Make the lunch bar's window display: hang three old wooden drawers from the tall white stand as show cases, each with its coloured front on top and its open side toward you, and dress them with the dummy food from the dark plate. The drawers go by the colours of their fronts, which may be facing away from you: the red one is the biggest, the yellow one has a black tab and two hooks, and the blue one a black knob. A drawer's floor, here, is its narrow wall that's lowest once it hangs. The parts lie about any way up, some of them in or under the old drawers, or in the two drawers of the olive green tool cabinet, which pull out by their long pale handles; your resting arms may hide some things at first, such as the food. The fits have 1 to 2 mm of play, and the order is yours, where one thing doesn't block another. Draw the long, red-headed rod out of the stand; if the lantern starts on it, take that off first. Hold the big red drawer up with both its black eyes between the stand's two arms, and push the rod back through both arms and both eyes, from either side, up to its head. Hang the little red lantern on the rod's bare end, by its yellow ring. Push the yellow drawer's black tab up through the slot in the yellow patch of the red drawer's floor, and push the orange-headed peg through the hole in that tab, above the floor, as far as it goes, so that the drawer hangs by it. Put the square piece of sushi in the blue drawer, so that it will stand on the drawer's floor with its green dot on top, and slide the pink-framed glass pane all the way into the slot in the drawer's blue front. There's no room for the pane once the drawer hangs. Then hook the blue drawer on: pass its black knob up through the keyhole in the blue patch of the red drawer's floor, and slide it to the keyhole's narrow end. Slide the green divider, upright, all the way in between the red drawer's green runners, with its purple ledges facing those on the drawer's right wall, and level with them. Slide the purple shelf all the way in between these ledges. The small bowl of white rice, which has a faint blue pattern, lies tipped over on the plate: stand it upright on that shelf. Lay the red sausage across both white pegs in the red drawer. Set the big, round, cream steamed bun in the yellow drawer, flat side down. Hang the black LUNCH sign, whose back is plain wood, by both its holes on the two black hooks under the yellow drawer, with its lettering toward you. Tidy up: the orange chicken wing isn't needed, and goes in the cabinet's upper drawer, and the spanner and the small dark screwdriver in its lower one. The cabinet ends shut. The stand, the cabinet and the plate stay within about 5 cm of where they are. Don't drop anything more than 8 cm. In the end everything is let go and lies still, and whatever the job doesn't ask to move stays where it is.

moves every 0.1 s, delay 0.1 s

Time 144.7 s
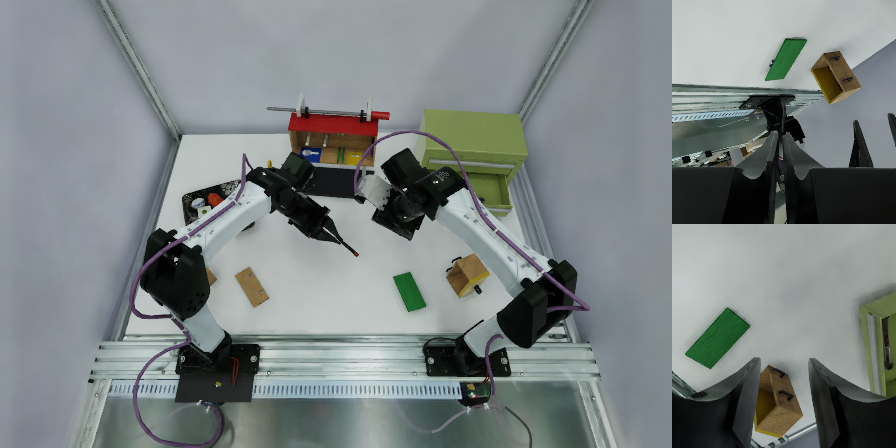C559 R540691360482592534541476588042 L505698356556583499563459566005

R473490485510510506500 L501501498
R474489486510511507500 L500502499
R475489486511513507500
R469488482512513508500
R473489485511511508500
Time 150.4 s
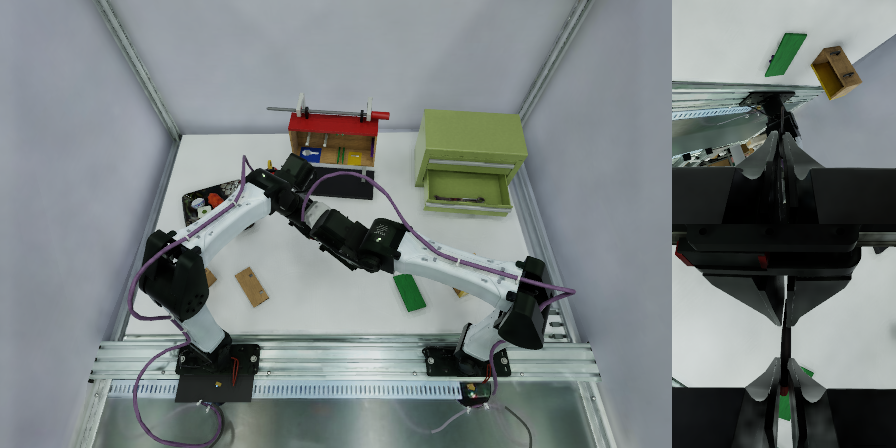C559 R509694345478580555560466573008 L506698355557582498563458566005

hold
R501499498 L501498499
R502499498 L501498499
R501499498 L501498499
R501499498 L502498499
R501499499 L502498499
R501499499 L502498499
R502499499 L502498499
R502499499 L502498499
R502499499 L502498499
L501499500
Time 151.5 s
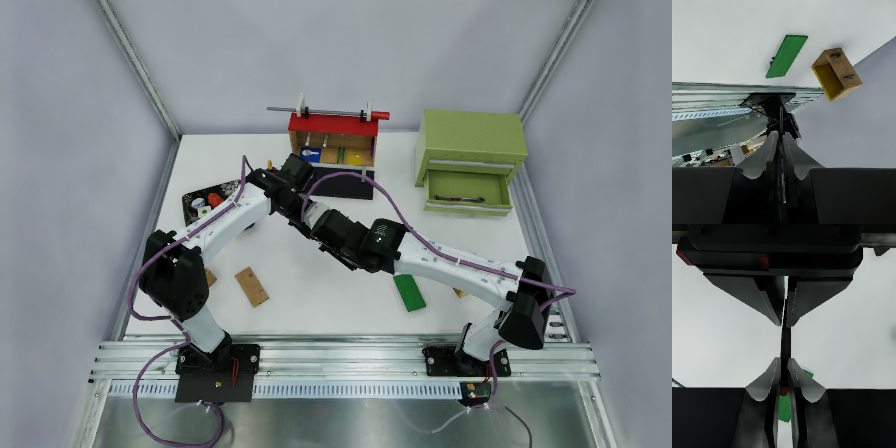C559 R509694345477580555559466573008 L506698355556583498563459566005

hold
hold
L501499500500500499514
L501499500500500500512
L501499500500500500510
R499499501 L499501502
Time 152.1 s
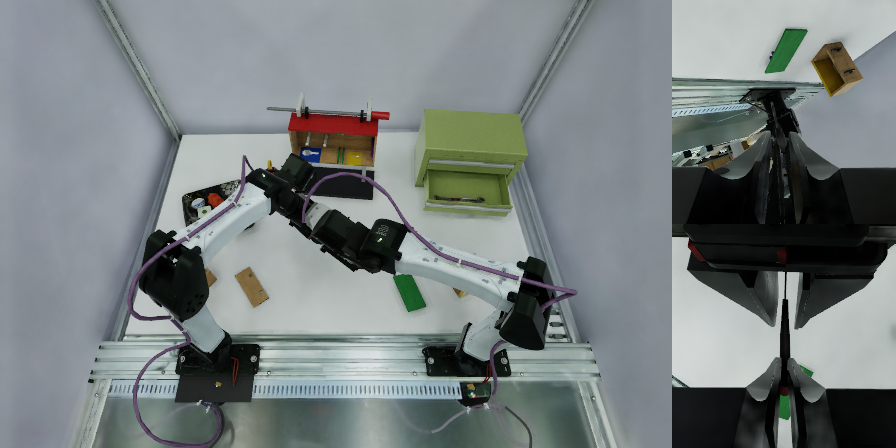C559 R509695344478581554558467574008 L506697354558581497563458566016

R497497502 L499502503
R497497502 L499502503
R497497502 L496501503
R497497502 L494499504
R497497503 L491496503
R498497503 L488492502500499502500
R498497503 L483484500
R497498502 L478477501
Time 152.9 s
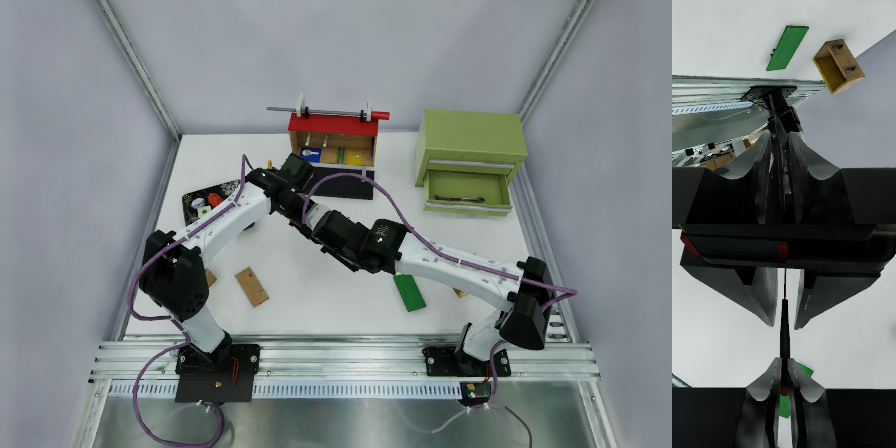C559 R510695344478581554558467574008 L506696354558581496564458565017

R497498502 L476473503
R498498502 L477472502501498501500
R499498502 L483479499
R499499501 L488486496
R499499501 L491491495
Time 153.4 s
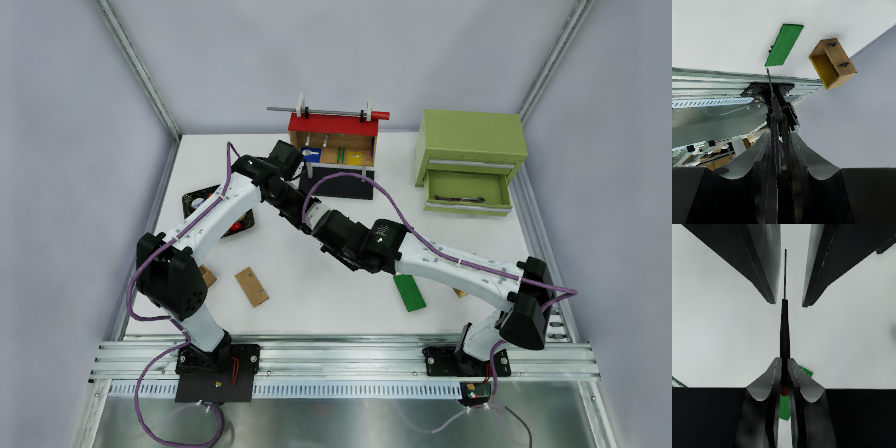C559 R509694345478581555559466574008 L501690356557582497563458565017

L493492497
L494492499
L494491499
L495492500
L496493500
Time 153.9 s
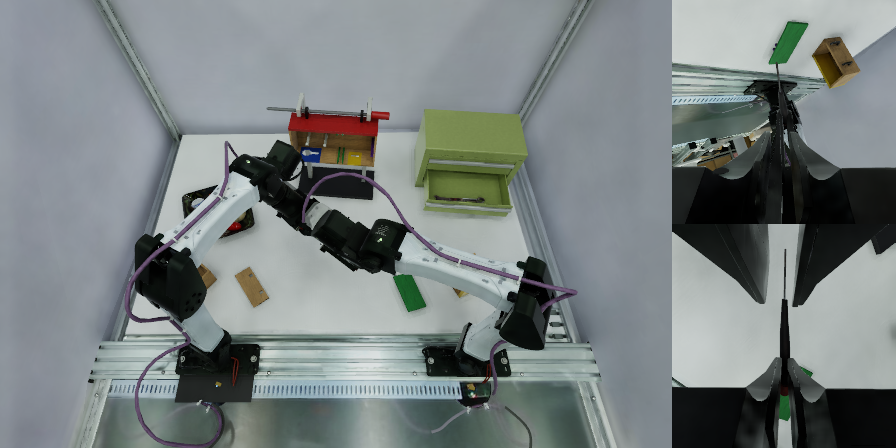C559 R509694345478580555559466573008 L499689355556583497563459566017

L498497500
hold
L501502500
L501502500
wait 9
R504499501500504500494
R508499502501507501494
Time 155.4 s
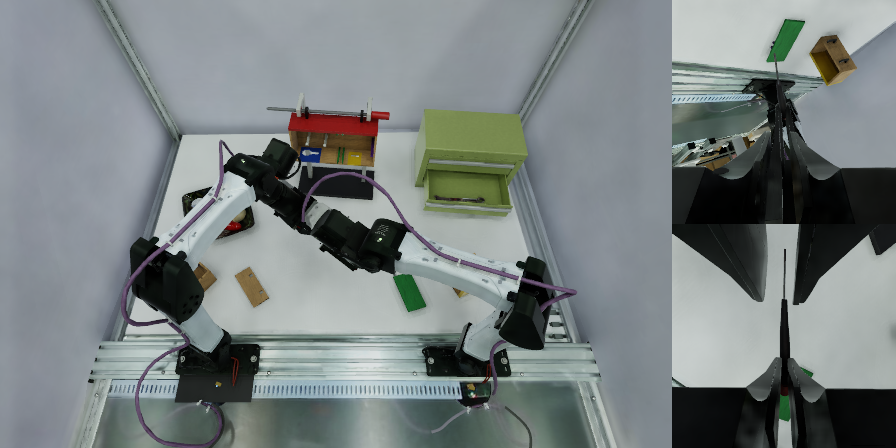C559 R509694345477580555559466573007 L499687355557582498563458566017

R517497503502515503494
R526496504503521504494
R534495505504525504494
R541494505504528505494
R545496507504529505494
